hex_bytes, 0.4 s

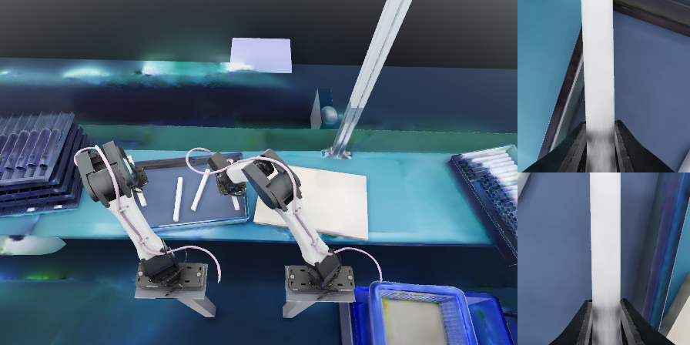R -93 1042 546, -7 94 32, 96 -3 29, 17. L -466 1023 551, -20 92 34, 88 2 47, 17. Camera 1141, 1 86 51, 100 -2 0

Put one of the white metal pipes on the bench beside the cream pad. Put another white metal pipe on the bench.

714ABB7917D5812877F678B354F8497607FF98FF85
